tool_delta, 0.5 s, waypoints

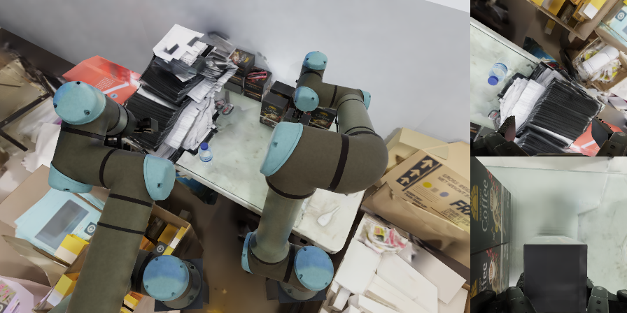R 263 908 711, 0 100 -1, -47 0 -88, 60. L -284 632 457, -4 89 45, -100 -2 -7, 87. Camera 1041, 0 86 51, 100 0 0

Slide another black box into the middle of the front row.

R496483499501500502499 L500500500500500500501
